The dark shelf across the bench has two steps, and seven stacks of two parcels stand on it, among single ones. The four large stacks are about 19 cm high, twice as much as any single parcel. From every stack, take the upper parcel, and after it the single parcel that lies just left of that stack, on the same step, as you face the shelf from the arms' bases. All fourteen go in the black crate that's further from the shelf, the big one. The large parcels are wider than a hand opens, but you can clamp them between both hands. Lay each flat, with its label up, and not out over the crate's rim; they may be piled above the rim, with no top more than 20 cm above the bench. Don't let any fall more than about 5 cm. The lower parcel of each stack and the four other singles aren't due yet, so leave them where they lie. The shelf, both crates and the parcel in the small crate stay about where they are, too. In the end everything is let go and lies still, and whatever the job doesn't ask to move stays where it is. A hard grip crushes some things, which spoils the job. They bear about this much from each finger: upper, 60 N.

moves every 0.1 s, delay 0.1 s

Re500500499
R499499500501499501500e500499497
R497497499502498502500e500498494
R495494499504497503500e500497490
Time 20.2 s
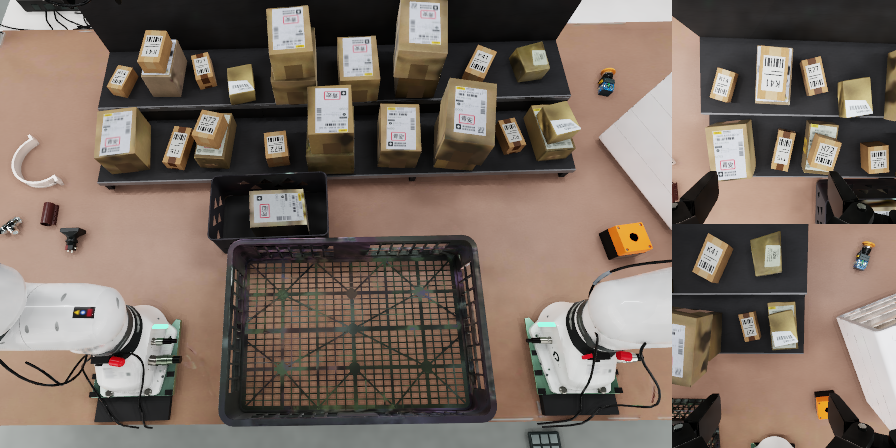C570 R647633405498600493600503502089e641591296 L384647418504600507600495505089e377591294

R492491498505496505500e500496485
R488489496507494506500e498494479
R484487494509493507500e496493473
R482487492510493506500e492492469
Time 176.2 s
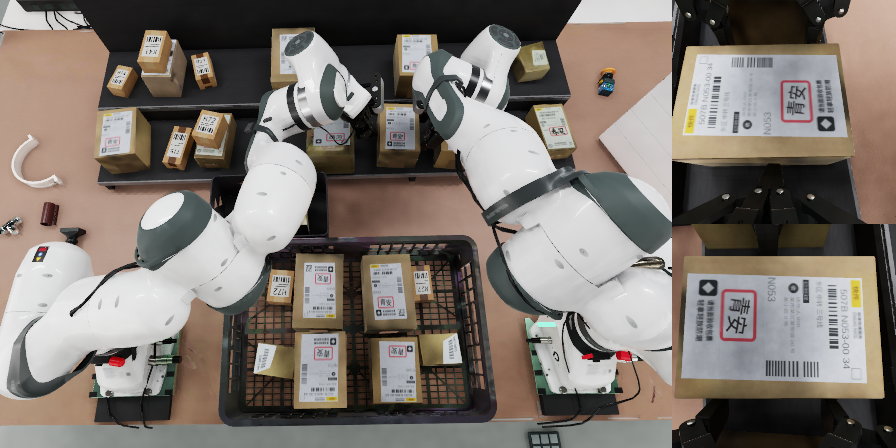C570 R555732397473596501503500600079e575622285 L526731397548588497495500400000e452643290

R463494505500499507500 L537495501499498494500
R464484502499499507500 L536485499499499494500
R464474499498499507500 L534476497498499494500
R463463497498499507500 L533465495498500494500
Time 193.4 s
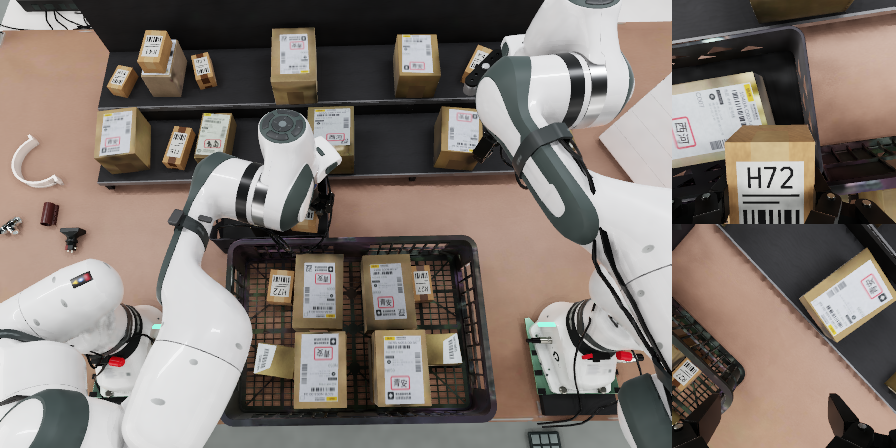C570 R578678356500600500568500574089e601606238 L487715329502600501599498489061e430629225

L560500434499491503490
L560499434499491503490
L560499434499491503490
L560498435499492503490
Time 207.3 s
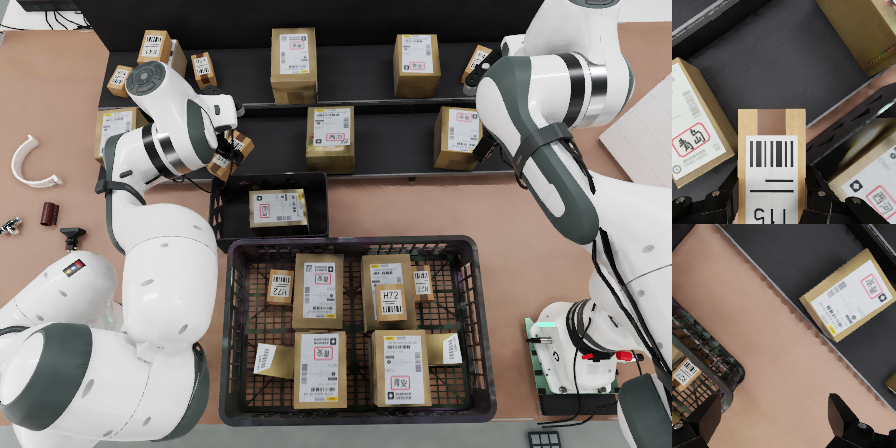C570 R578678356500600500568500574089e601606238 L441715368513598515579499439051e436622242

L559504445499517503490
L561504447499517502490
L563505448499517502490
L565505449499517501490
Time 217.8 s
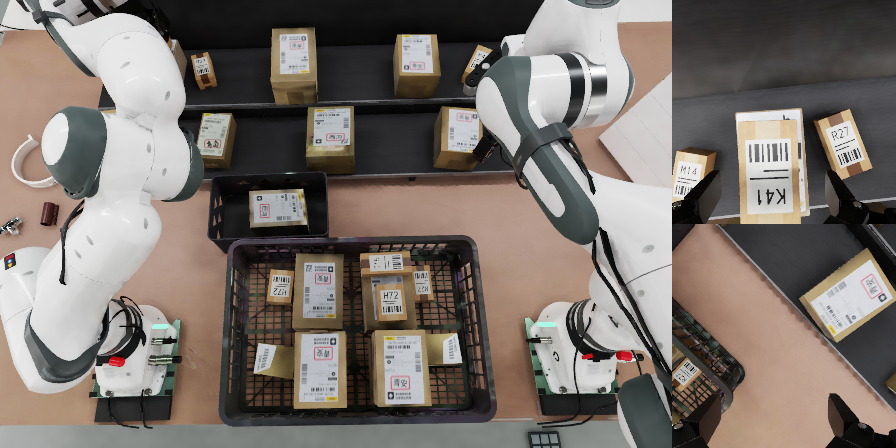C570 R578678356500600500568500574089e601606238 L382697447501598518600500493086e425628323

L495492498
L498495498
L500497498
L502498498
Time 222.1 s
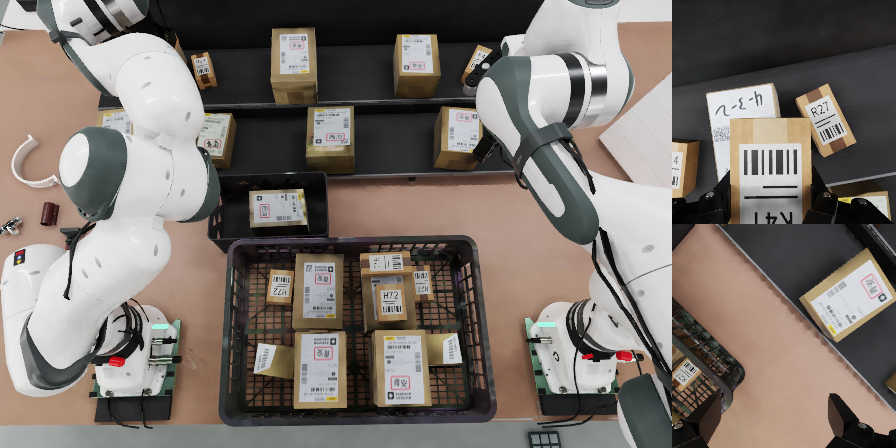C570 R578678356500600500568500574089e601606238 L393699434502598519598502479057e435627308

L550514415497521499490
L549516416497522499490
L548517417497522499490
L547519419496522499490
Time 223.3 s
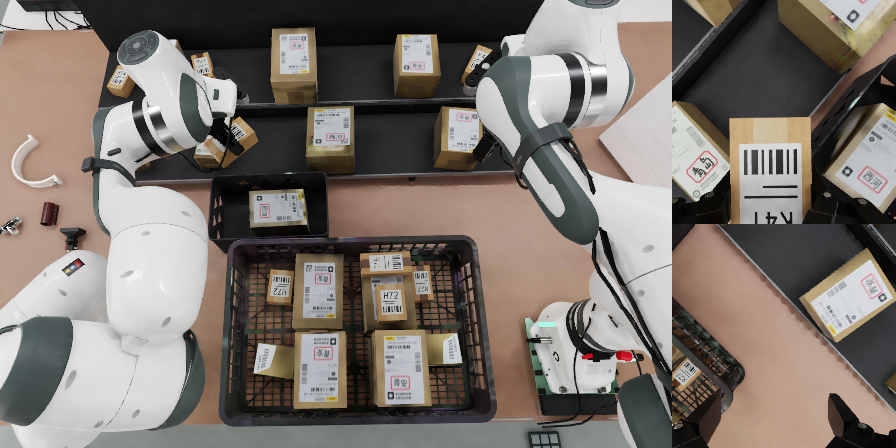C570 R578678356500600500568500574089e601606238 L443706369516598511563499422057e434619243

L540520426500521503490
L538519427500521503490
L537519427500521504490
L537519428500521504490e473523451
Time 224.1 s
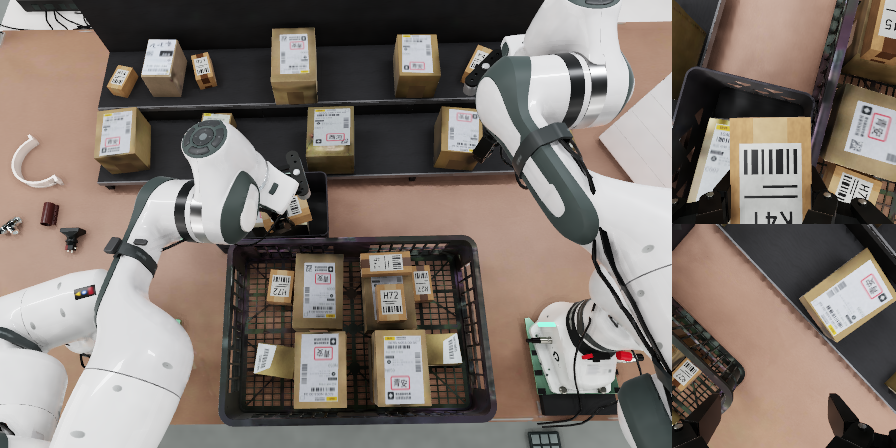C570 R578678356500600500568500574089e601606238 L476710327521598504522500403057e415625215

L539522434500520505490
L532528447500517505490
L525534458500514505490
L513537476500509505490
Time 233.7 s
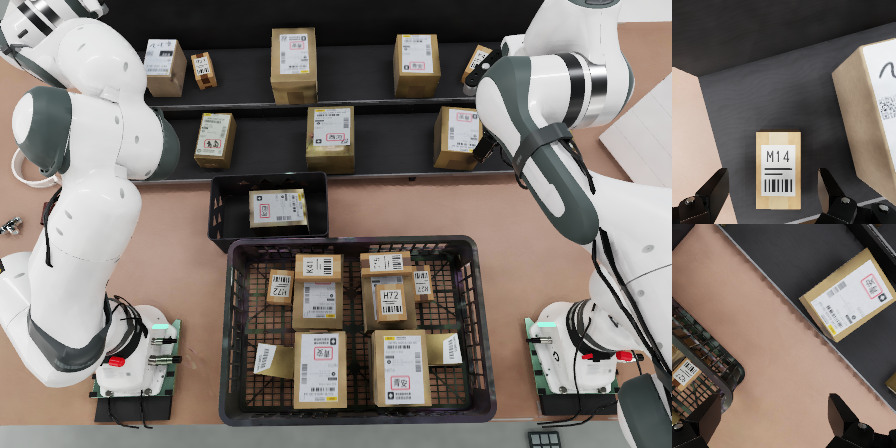C570 R578678356500600500568500574089e601606238 L350717441504599516597500476076e413628331

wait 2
L499508501
L498516503
L498525502
L497531502
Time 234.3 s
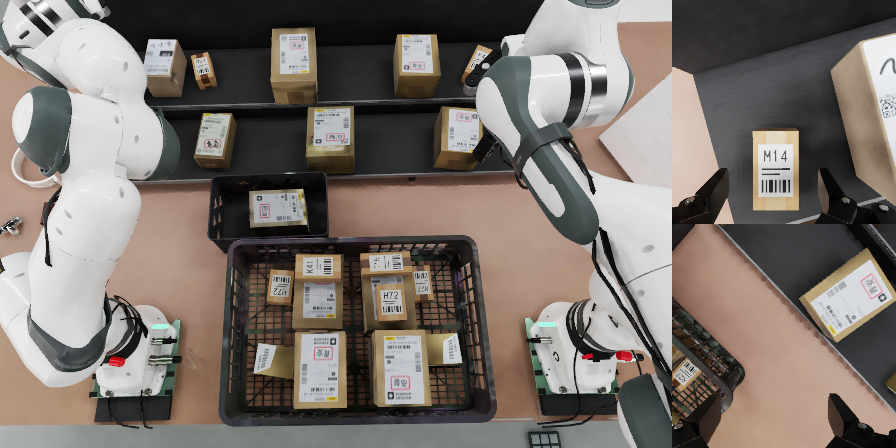C570 R578678356500600500568500574089e601606238 L351720440505599515597499475076e413629332

L497530503
L497528503503500501500
L496520504503500501471
L496513504504500501471
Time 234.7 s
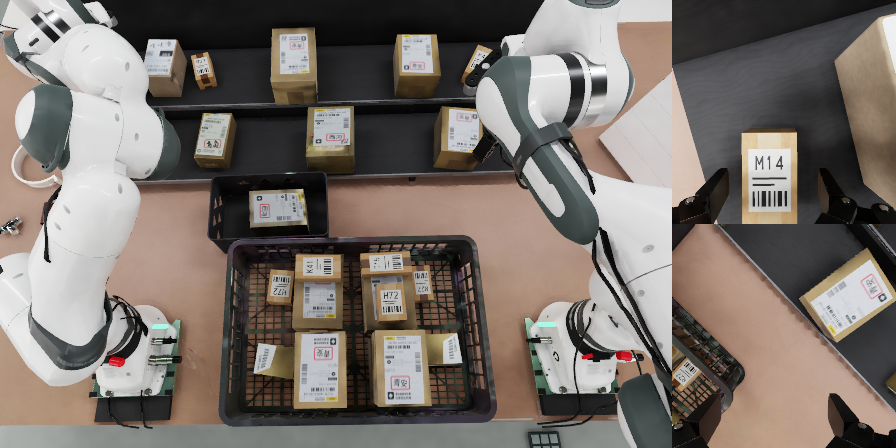C570 R578678356500600500568500574089e601606238 L351727440505599513597498476075e412631333

L495507504504500501472
L496504504504500501488
L496504504504500501500
L496504504504500501500
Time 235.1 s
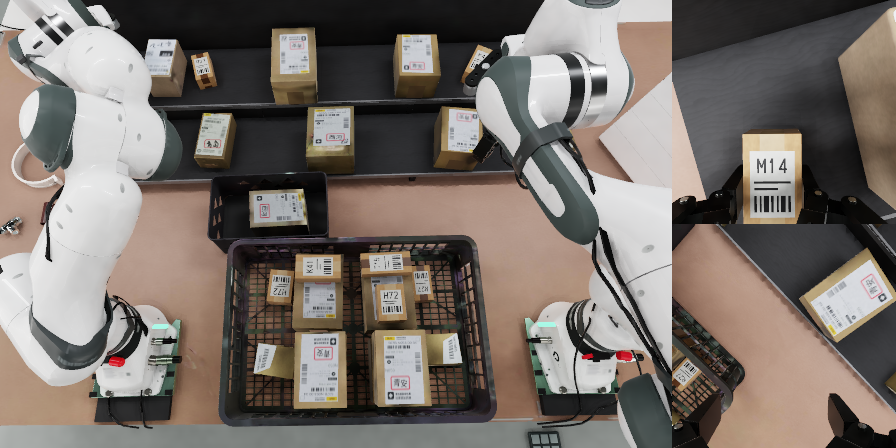C570 R578678356500600500568500574089e601606238 L351728440505599514597499476047e413632334

L496504502503501501500
L497504500
L499502499
hold
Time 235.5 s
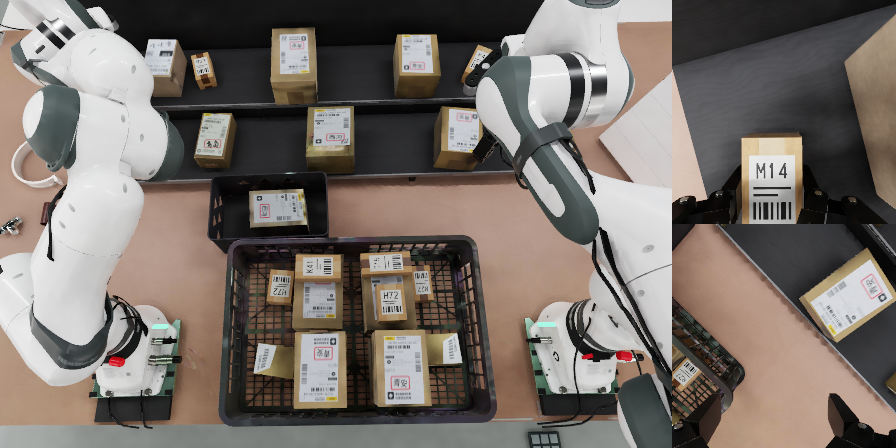C570 R578678356500600500568500574089e601606238 L350729441504599516597500476047e413632334

L501498499
L501498499500500500460
L501499499500500500460
L502491498500500499460
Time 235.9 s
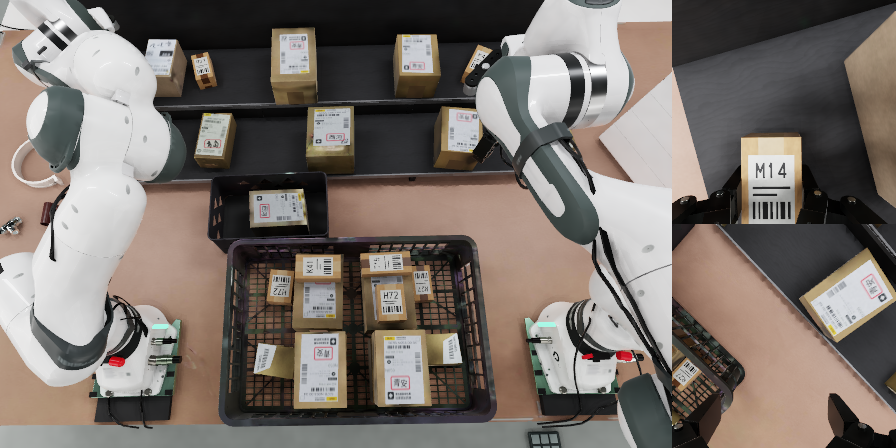C570 R578678356500600500568500574089e601606238 L350729441504599517597501475045e414633334

L504482496500500499460
L506462494500500499460
L509446491499499498460
L518437479
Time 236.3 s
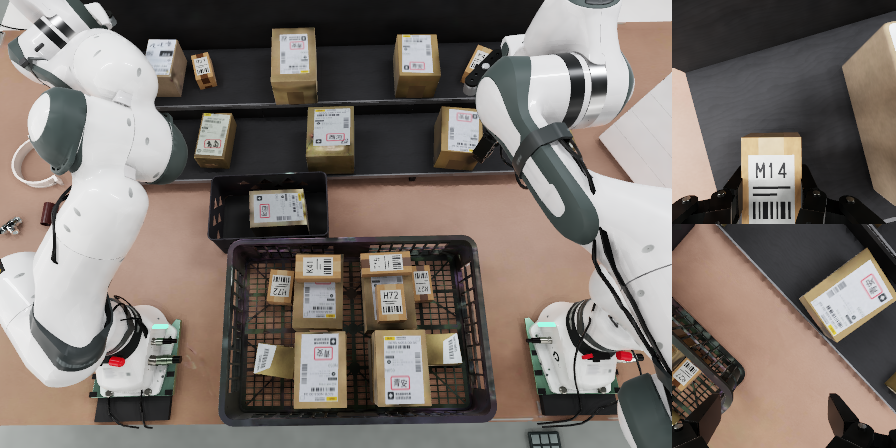C570 R578678356500600500568500574089e601606238 L350721442502598519597503475045e416630331

L526435466498498497490
L540447448497496497490
L552461434497495496490
L560481422496495496490
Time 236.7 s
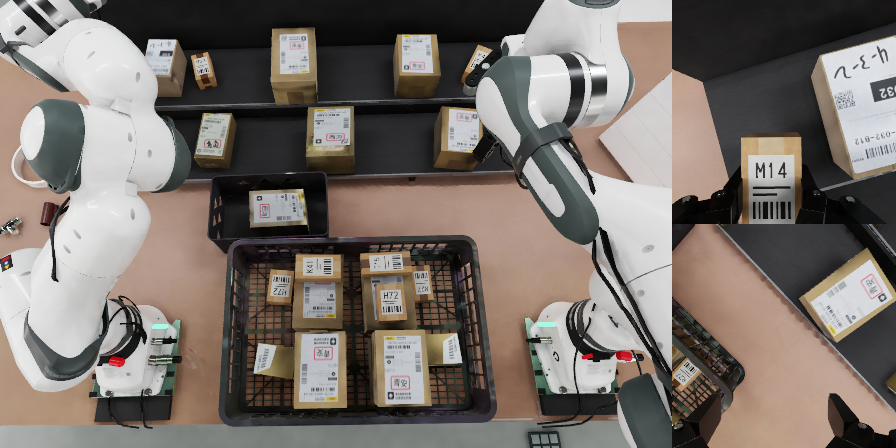C570 R578678356500600500568500574089e601606238 L358702434501598521597504475045e423623318

L562497416495494497490
L560508414495494498490
L558512416495494499490
L555513416496494501490
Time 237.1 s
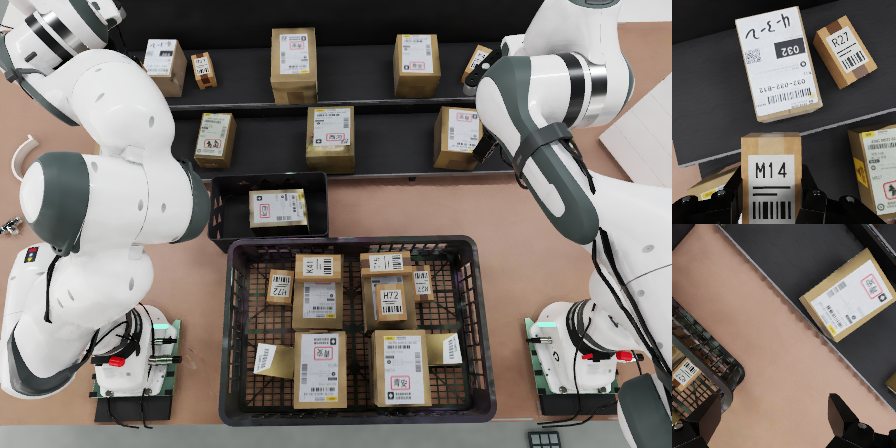C570 R578678356500600500568500574089e601606238 L380698412506598520597499477045e434617294

L553513416496493502490
L551512417496493504490
L549512418497492505490
L549511419497492505490
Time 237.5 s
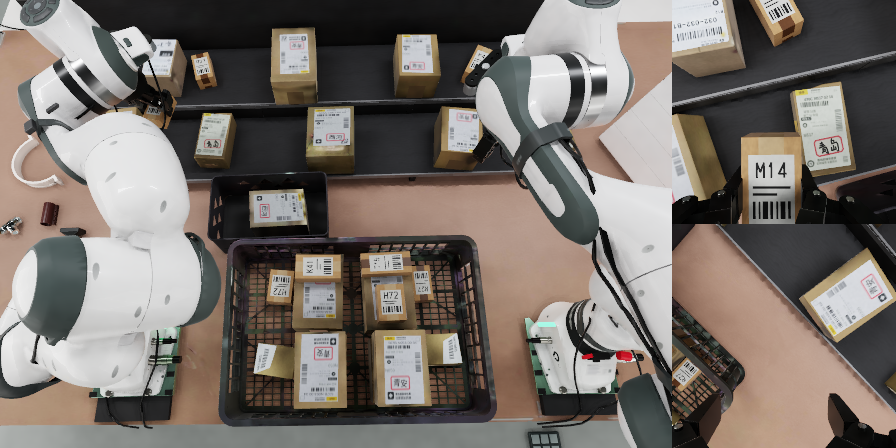C570 R578678356500600500568500574089e601606238 L401700390508598519598496479045e439619266

L548511419498492505490
L547510420498492505490e504561404
L546510421498492506490e494565407
L545510423499492506490
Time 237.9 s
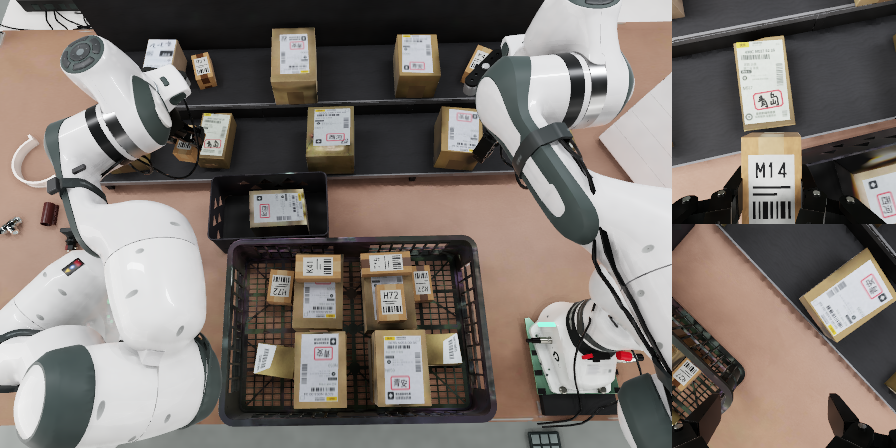C570 R578678356500600500568500574089e601606238 L421701367508598518598495482045e438629237

L544510424499491506490
L541511425499491505490
L537511426499491505490
L539511428500491505490
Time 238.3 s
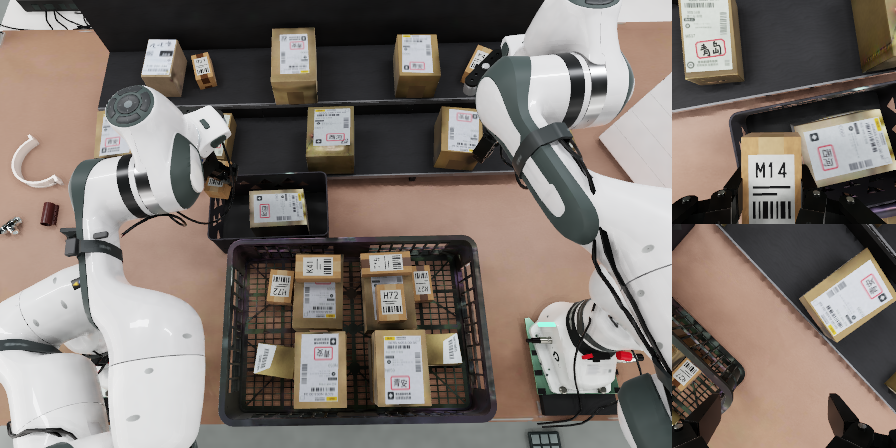C570 R578678356500600500568500574089e601606238 L440701344507598517599496485045e427643214

L542511430500491505490e448532454
L544512432500490505490e449522463
L546514432499490505490
L549515432499491506490
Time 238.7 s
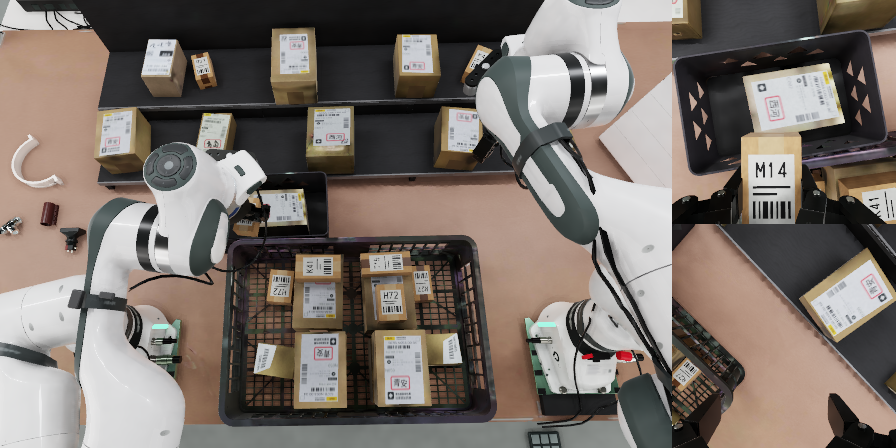C570 R578678356500600500568500574089e601606238 L457701321508598518599495488045e410651199

L551514434499491507490e472505488
L553517436500490507490e482502493
L555520436500490507490
L550533443499491507490
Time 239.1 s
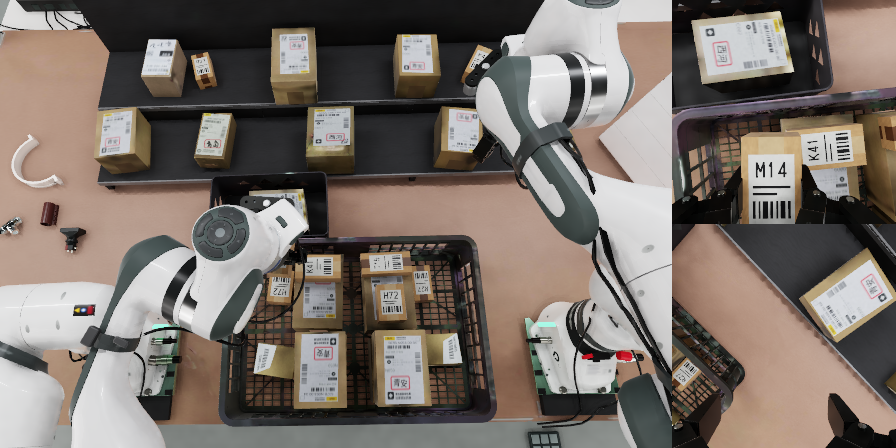C570 R578678356500600500568500574089e601606238 L476702299507598519600494492045e398653194

L545544451498492507490
L529555469498492507490e511498503
L516560483499493506490e511497504
L504553495499493505490
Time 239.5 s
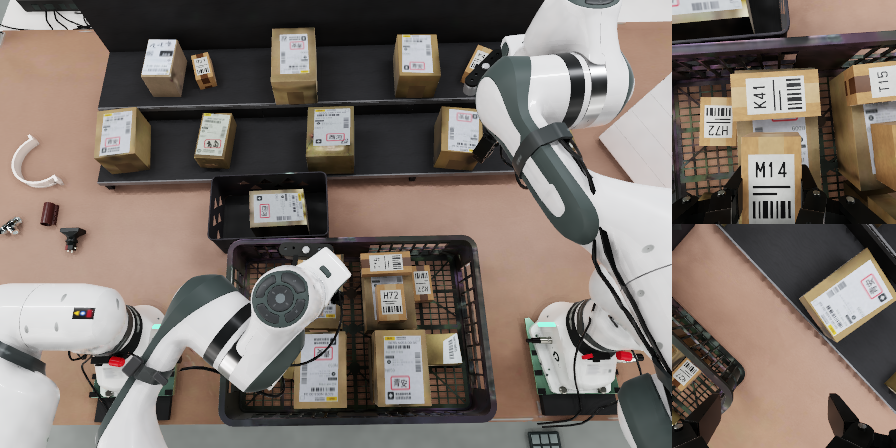C570 R578678356500600500568500574089e601606238 L489713285505598519600496494045e396655193

L497545498498494505490
L494530499497494504490
L493521500497495504490e507484505
L493516501497495504490e507483505
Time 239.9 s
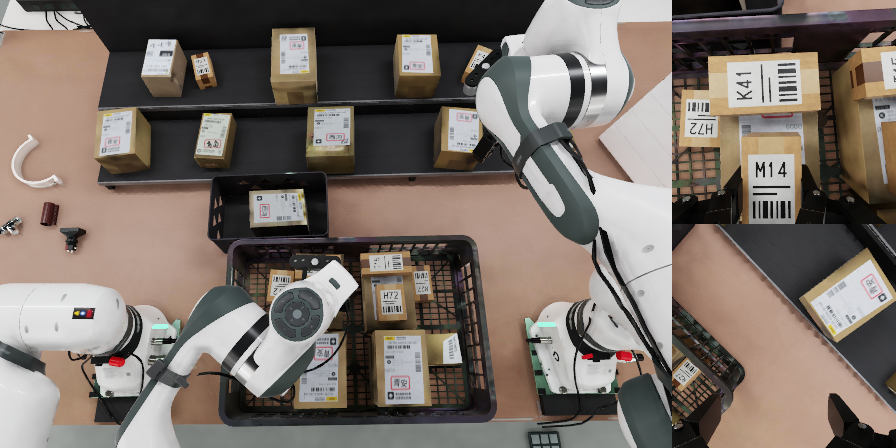C570 R578678356500600500568500574089e601606238 L490721284504598520600497495045e396657193

L492515501497495504490
L491515501497495504490
L490515501497495505490
L491513502498495504490
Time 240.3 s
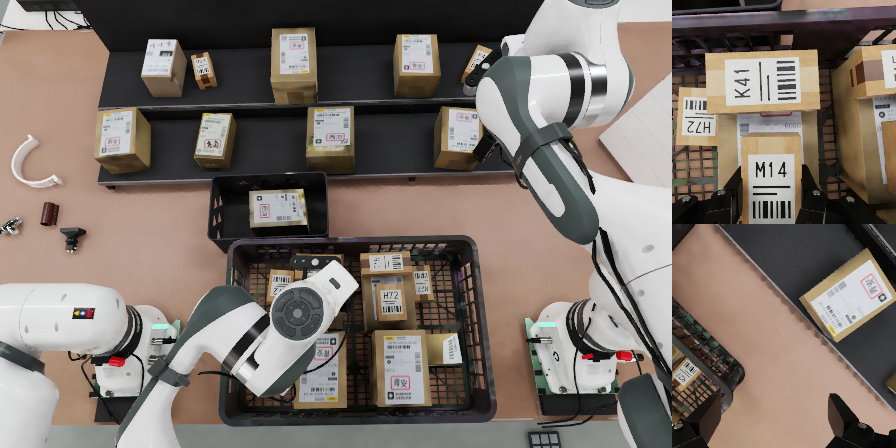C570 R578678356500600500568500574089e601606238 L490723284504598519600497497045e397655193

L493507504499497504490
L495502504500498503490
L497499502
L500498500
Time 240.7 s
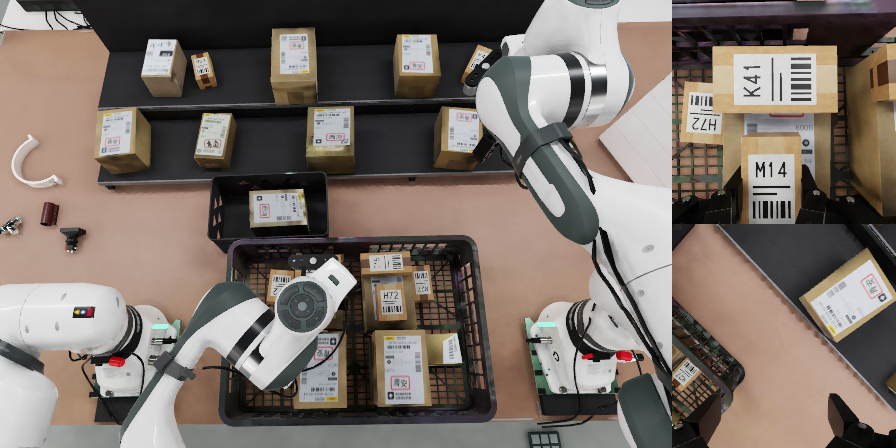C570 R578678356500600500568500574089e601606238 L488725285500599517600500500045e398653194

L501498499
L502498499
L502498499
L502498500
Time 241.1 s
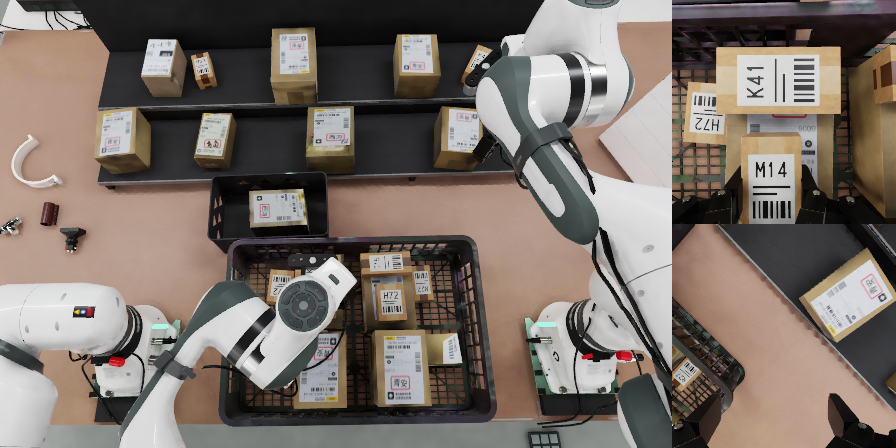C570 R578678356500600500568500574089e601606238 L488725285500599517600500500045e398652194

hold
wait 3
L502505501
L503511501500501500490
L504517502
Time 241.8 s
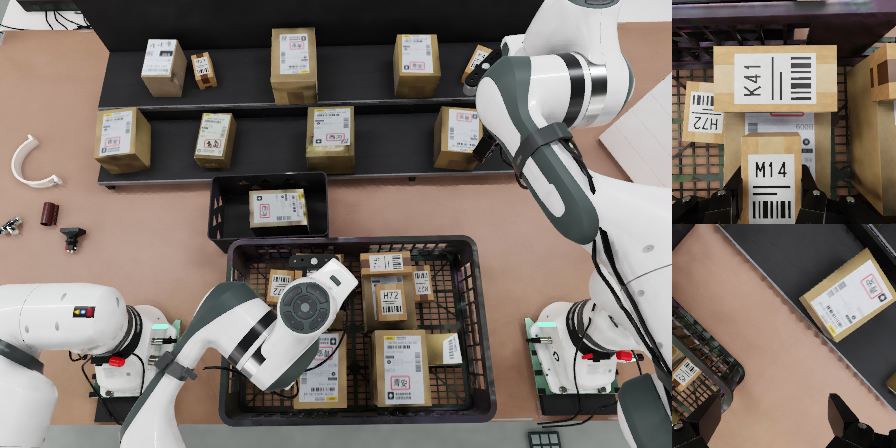C570 R578678356500600500568500574089e601606238 L488725284500598517600501500045e398652194

L504522502
L505522502e505502501
L506520501e505501501
L507514500498501497524
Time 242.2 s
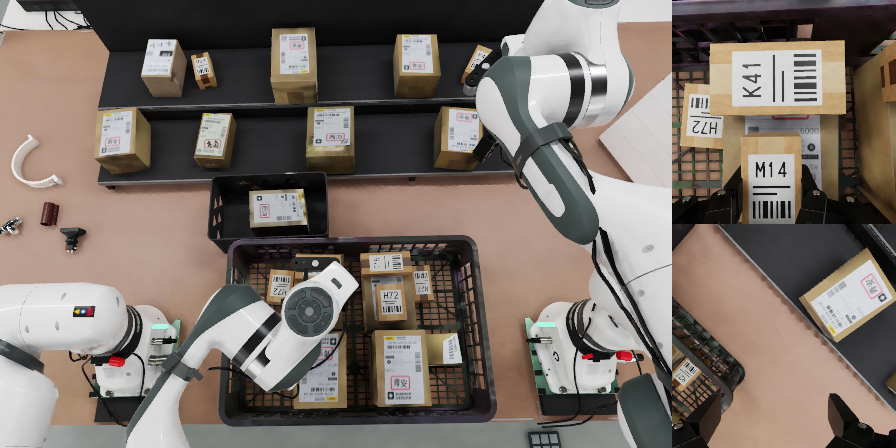C570 R578678356500600500568500574089e601606238 L487729286497598520600503499045e399653194

L507510497497501497524
L507507497497500497524
L506506496497500497518
L506506496497500497505
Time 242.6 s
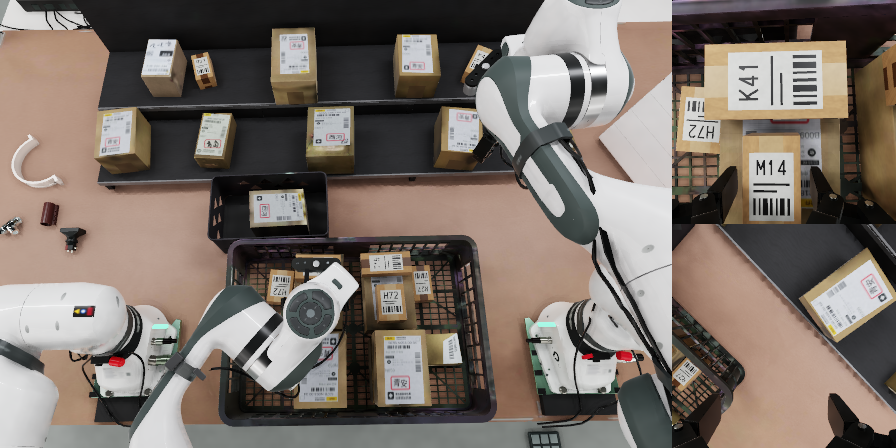C570 R578678356500600500568500574089e601606238 L488730286498598520600503499069e399653194

L506506496497500497500
L504506497497500498500
L502505499
L501502499
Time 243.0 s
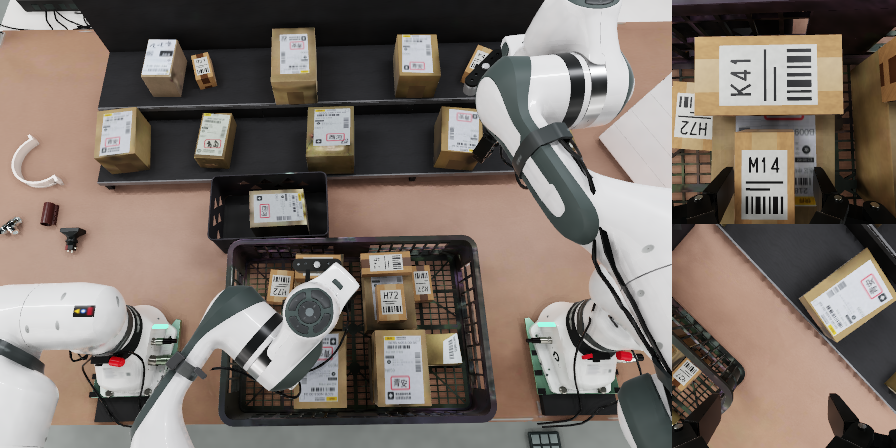C570 R578678356500600500568500574089e601606238 L489732285500598518600501499068e399653194

hold
hold
hold
L498491498
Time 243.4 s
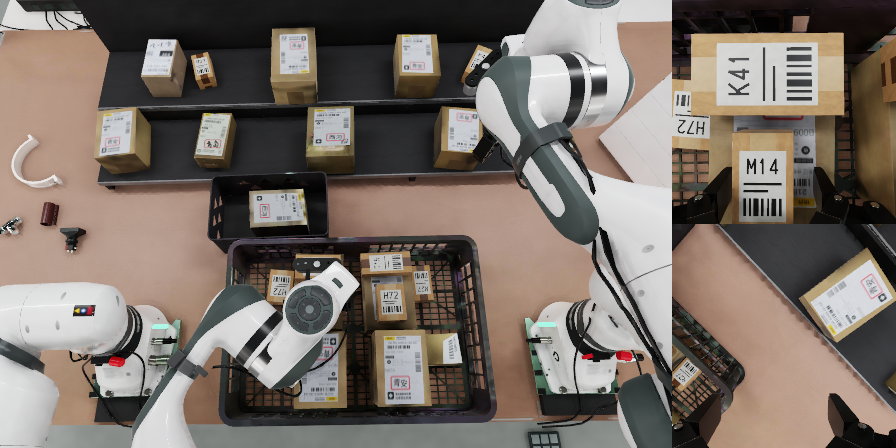C570 R578678356500600500568500574089e601606238 L489732285500598517600500500068e400653195

L495482498
L493467500500502500500
L489457501
L475455515499506502521
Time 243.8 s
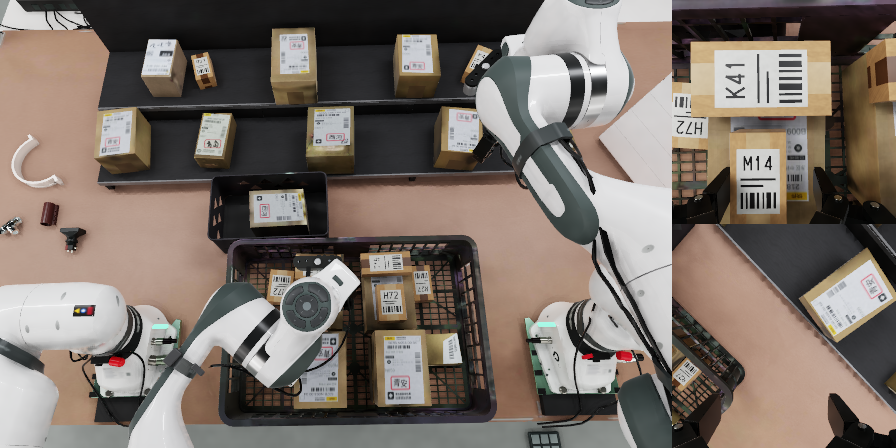C570 R578678356500600500568500574089e601606238 L491726286503598517600498498068e400651195

L464458528498510503521
L451462545497514504521
L444465554496516504508
L441466559495517504500
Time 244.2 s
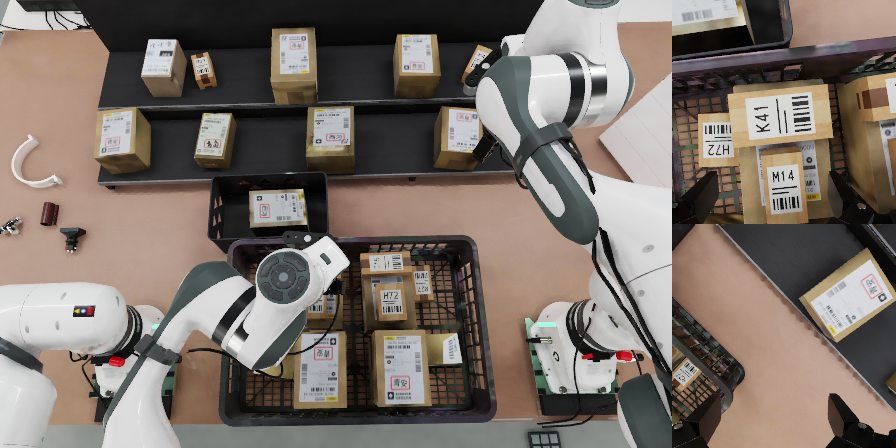C570 R578678356500600500568500574089e601606238 L482713297505599516599498485089e400645197

L442466560494518504500
L443466559494518505500
L445465558494518505500
L448465557494518505500
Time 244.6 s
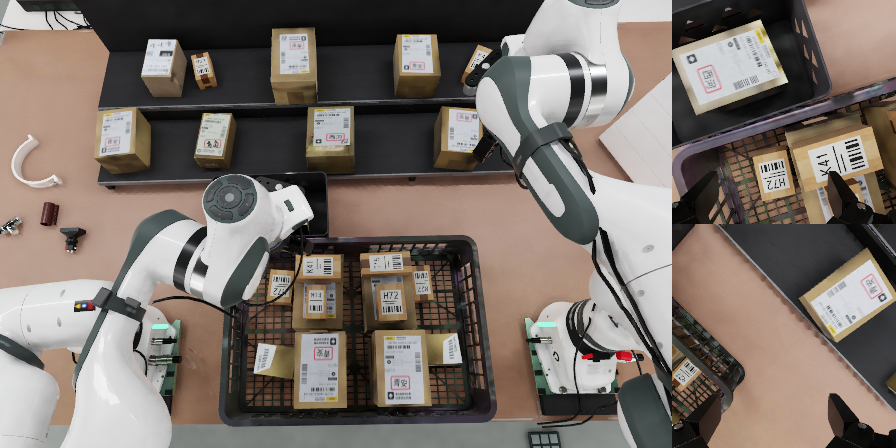C570 R578678356500600500568500574089e601606238 L467702317505599512594499467089e406634204

L450465556494519505500
L451464556494519505500
L453462557494519505500
L456461558495519505500
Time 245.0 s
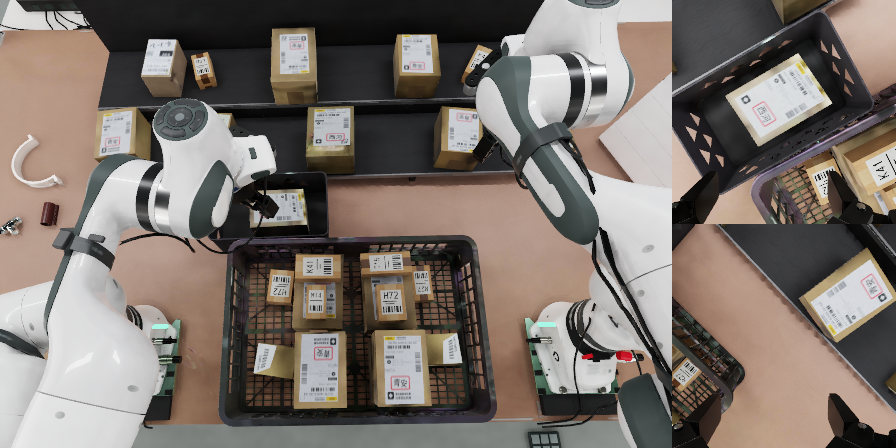C570 R578678356500600500568500574089e601606238 L451693336504600507586500450089e413622217

L457461557495519505500e515458559
L463464550495517504500e510464554
L467468543495515504500
L476474529496511505500
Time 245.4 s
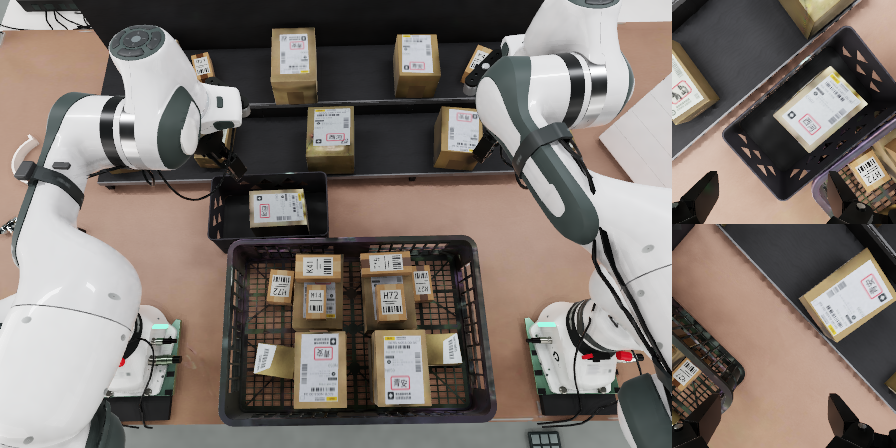C570 R578678356500600500568500574089e601606238 L439684353504600503576499435089e417611231

L483478519497508505500
L490484508498505505500
L493488501499504505500
L494490497499502505500
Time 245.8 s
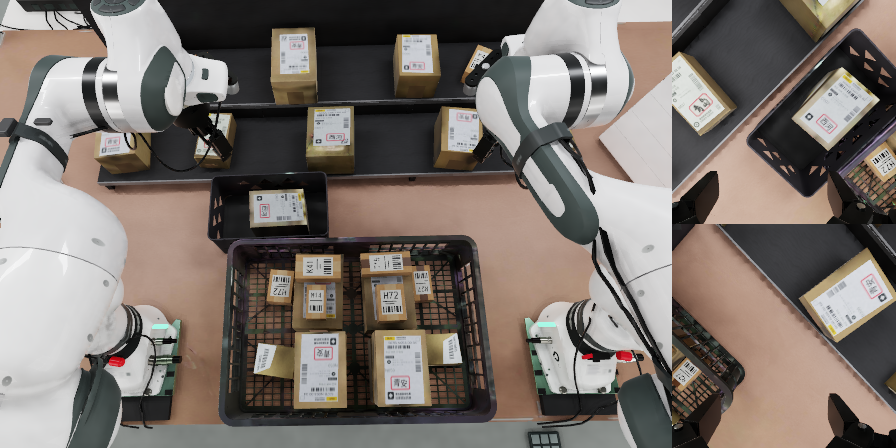C570 R578678356500600500568500574089e601606238 L436681359504600501572498431089e417606239

L494491495499502505500
L493492495499501505500
L493492496500501505500
L495493497500501504500
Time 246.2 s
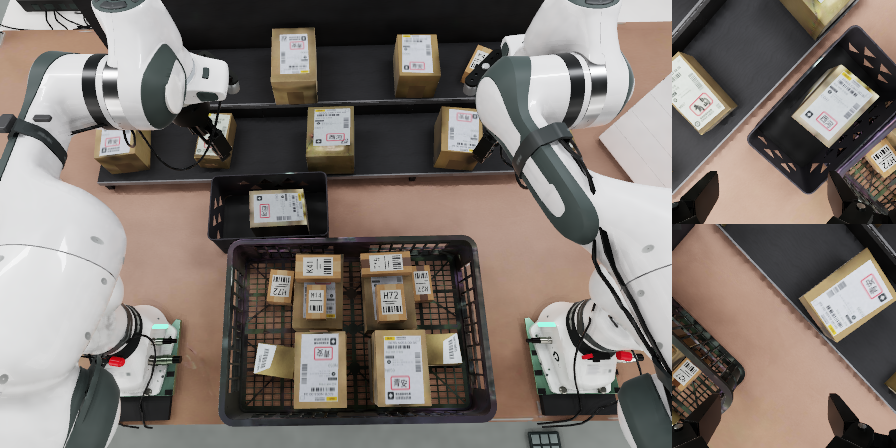C570 R578678356500600500568500574089e601606238 L435680358502600500571499430089e417606240

L496495498
L498497498
L499499499
hold
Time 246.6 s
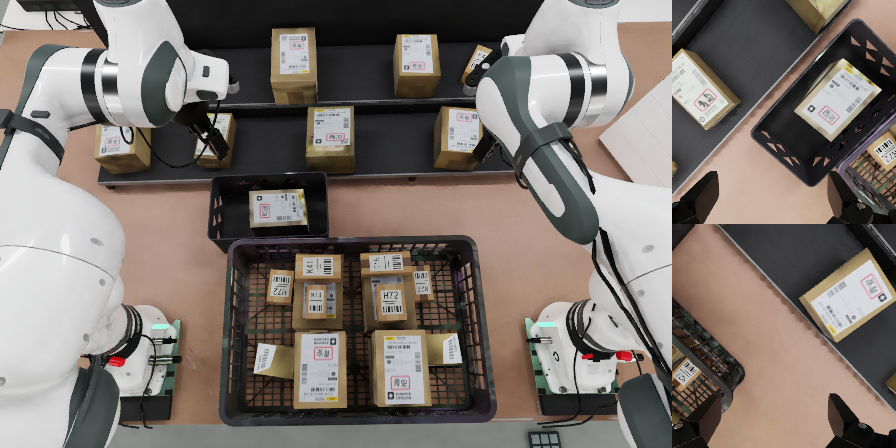C570 R578678356500600500568500574089e601606238 L435679358500600499571500429089e417606239

hold
hold
hold
hold
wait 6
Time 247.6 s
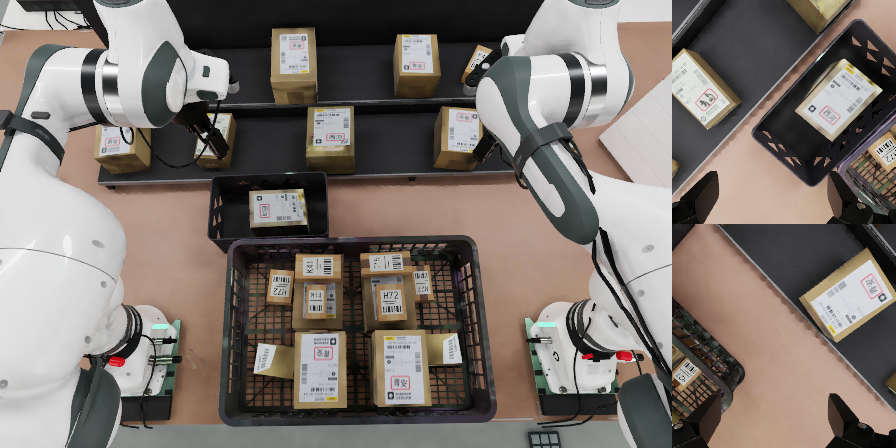C570 R578678356500600500568500574089e601606238 L435678358499600500571500430089e417606239

hold
hold
hold
hold
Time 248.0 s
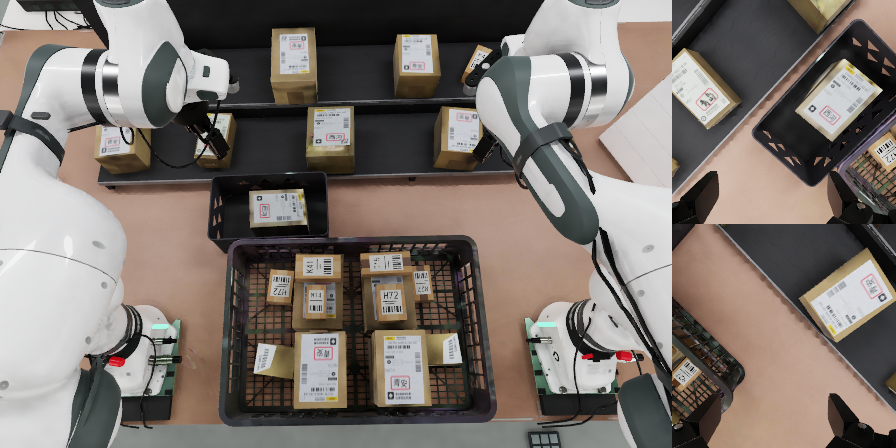C570 R578678356500600500568500574089e601606238 L435678358499600500571501430089e417606239

done
